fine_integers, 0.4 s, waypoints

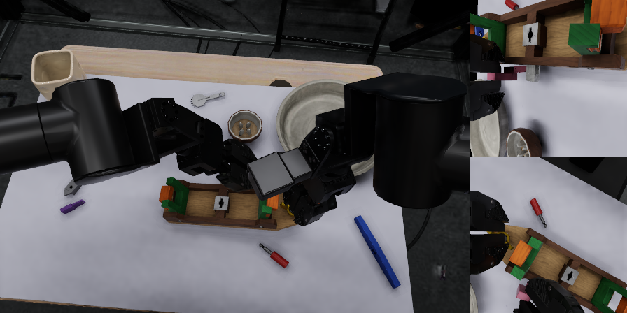R 352 -73 110, -15 14 -98, 88 47 -6, 4. L 422 12 92, 3 -63 -77, 100 5 0, 11. Camera 155 21 759, 41 3 -91, 7 -100 0
35244,-7317,11008,-15221,-25150,-701,354,42239,1238,9200,17788,18628,-6356,1082

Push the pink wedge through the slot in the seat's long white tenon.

35166,-7529,10411,-15265,-25131,-626,384,42144,1937,9145,18053,18454,-6396,0
